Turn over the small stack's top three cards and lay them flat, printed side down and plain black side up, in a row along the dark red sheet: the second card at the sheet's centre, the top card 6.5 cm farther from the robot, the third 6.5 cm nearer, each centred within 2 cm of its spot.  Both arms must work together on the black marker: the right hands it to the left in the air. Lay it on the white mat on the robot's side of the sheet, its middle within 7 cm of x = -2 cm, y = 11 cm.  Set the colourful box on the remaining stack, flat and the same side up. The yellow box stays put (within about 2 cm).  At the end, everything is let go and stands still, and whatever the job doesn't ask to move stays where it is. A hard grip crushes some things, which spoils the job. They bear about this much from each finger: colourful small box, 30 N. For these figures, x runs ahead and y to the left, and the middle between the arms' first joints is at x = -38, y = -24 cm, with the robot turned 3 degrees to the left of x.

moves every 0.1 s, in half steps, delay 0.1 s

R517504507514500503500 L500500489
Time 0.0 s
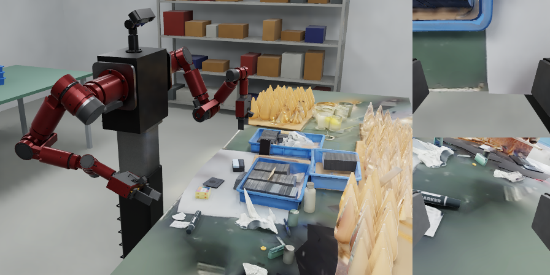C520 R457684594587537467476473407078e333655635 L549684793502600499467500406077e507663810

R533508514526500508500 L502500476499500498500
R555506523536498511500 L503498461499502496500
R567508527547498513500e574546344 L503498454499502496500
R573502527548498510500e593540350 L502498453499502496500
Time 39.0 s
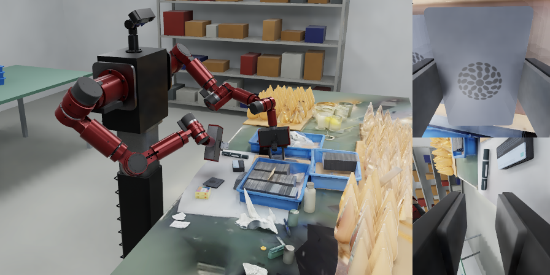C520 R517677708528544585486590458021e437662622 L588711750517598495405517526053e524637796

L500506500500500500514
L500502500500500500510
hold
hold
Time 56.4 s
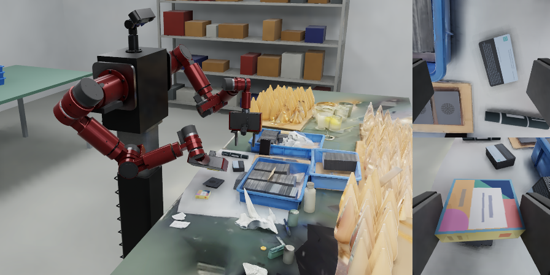C520 R515689691525549583595502470053e430668636 L540684725497598479404503527070e514649790

R533480556505496492500 L422474420486502507500
R517488530 L425472421486502507500
R503496508 L425472421486504507500
L439478437488502507500
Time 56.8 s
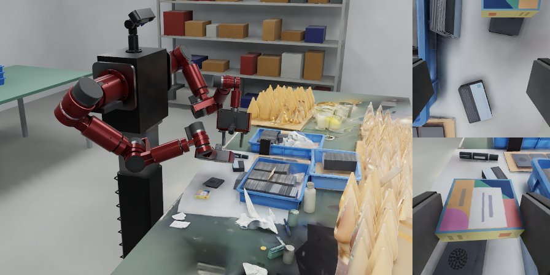C520 R518687696525547584596500471053e433665639 L526679711492595471404501528070e510650783

L454484455491502505500
L477492477
Re500500489 L493498492
Re500500489
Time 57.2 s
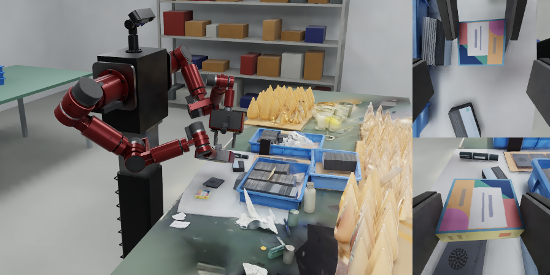C520 R518687696525547584596500471053e433665639 L521677705490594467404500529070e507649778

hold
hold
hold
hold
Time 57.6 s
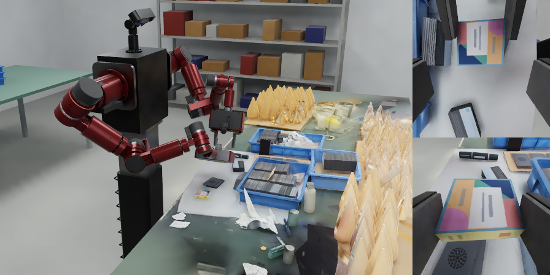C520 R518687696525547584596500471053e433665638 L521677705490594467404500529070e507649778

hold
hold
hold
L499512496500500500495
L497526491500500500495
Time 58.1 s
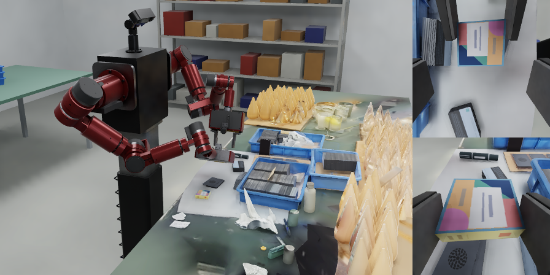C520 R518687696525547584596500471053e433665638 L520678704490594467404500529068e506650778

L493540486
L491548482
L493538488
L495526493
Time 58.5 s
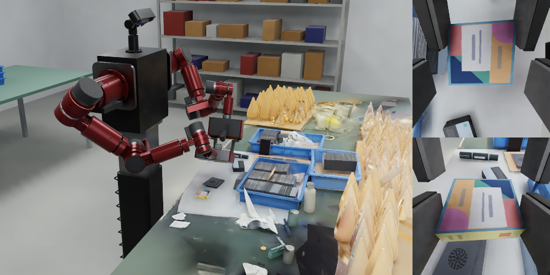C520 R518687696525547584596500471053e433665637 L519687701490594467404500529066e504652779

L499516496
Re500500487 L499512496
Re500500487 L499506498500500500495
L498502501500500500495
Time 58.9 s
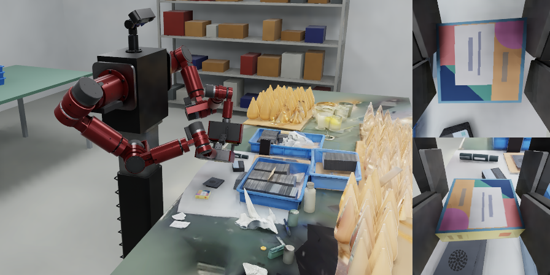C520 R518687696525547584596500471053e433665637 L519689700490594467404499529064e504653779

L500500500500500500495
L500500500500500500495
L500500500500500500495
L500500500500500500495
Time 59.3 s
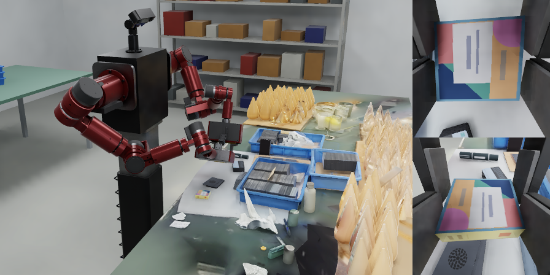C520 R518687696525547584596500471053e433665637 L519689700490594467404499529058e503653779

L500500500500500500495
L500500500500500500495
L500500500500500500495
L500500500500500500495
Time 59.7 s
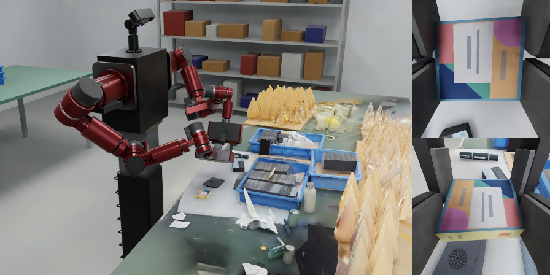C520 R518687696525547584596500471053e433665636 L519689700490594467404500529052e503653779

L500500500500500500495
L500500500500500500495
L500500500500500500495
L500500500500500500508
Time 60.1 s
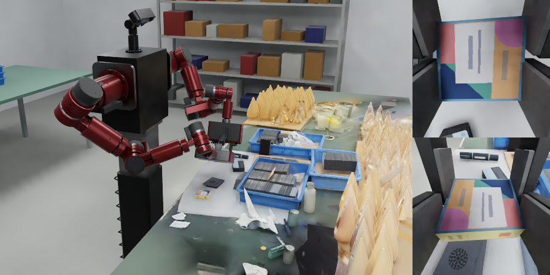C520 R518687696525547584596500471053e433665636 L519689700490594467404500528051e503653779

R500500500500500500514
R500500500500500500514
hold
hold
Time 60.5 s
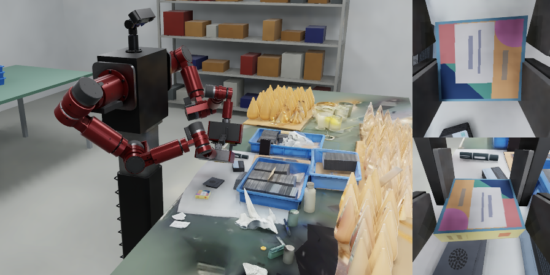C520 R518687696525547584596500471067e433665636 L519689700490594467404500529051e504654780

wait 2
R498496488 L508500527500496500500
R493490475 L516500551500490500500
R490486459 L533512575500484500500
R486482450 L545518590500482500500
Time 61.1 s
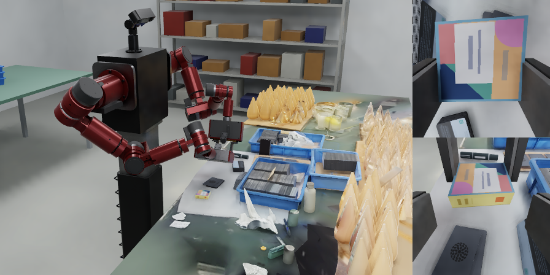C520 R516685691525547585596500472067e433666634 L522689710492594466403500522051e504657786

R485482448 L551526594502480499500
R485482448 L555528593502480499500
R490486459 L556530590500478500500
R493490469 L555532589500478500500
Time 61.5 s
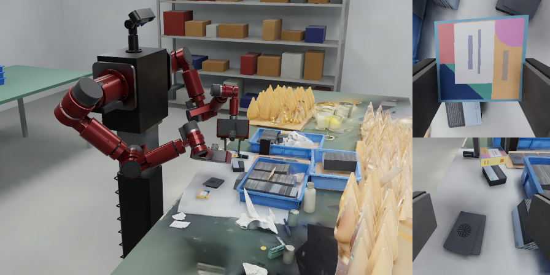C520 R513681681525547584596500471067e431667629 L534694729498594465400500507051e504664800

R496494484 L539560567500486500500
R501498496 L524586542500494500500
L509566524
L500536511
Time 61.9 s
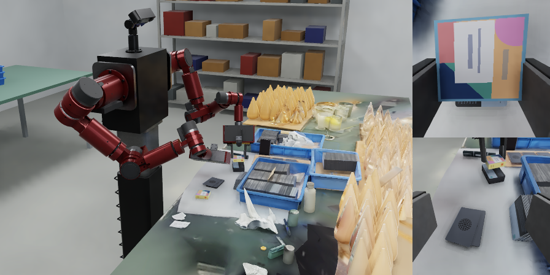C520 R513681679525547584596500471067e431668627 L540707738500594465400500501051e501668809

L498516501
L500510500
L500504500502500499517
L501502502502500499517
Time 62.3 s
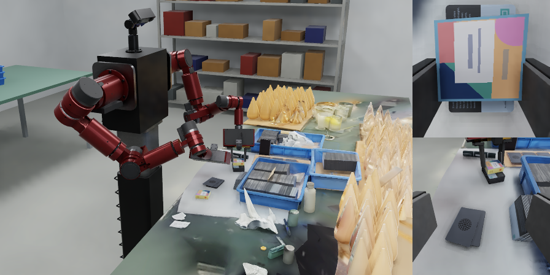C520 R513681679525547584596500471067e431667627 L540709739500594466400500500065e500669810

L500500500500500500506
hold
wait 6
L500478500
L500454500
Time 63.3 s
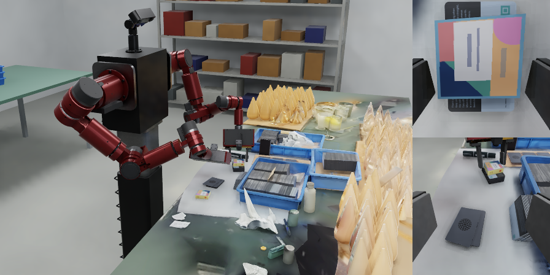C520 R513681679525547584596500471067e431667627 L539706739500594466400500501068e502668809

L501430497
L501414497
L503426497
L505446496
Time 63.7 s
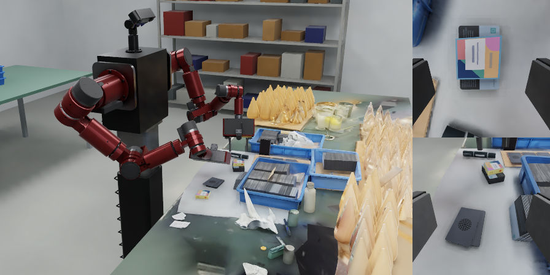C520 R513681679525547584596500471067e431667627 L539693739500594466400500501068e505665807

L503474497
L501492497
hold
hold
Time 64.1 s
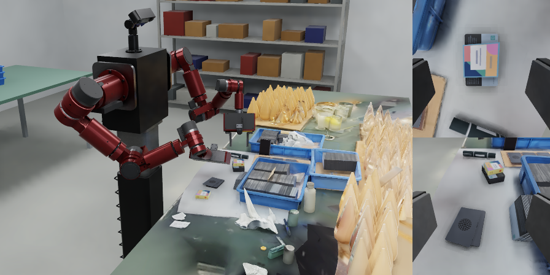C520 R513681679525547584596500471067e431667627 L540690739500594466400500501068e507663805

hold
hold
hold
hold
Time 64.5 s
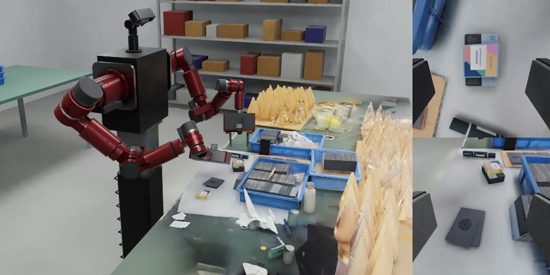C520 R513681679525547584596500471067e431667627 L540690739500594466400500500068e507663805

hold
hold
hold
hold
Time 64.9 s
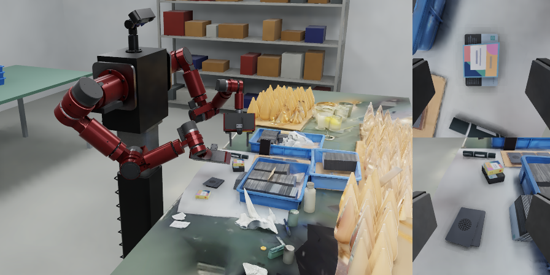C520 R513681679525547584596500471067e431667627 L540690739500594466400500500068e507663805

hold
hold
hold
hold
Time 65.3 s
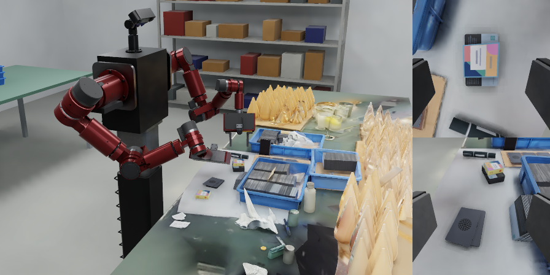C520 R513681679525547584596500471067e431667627 L540690739500594466400500500068e507663805

done
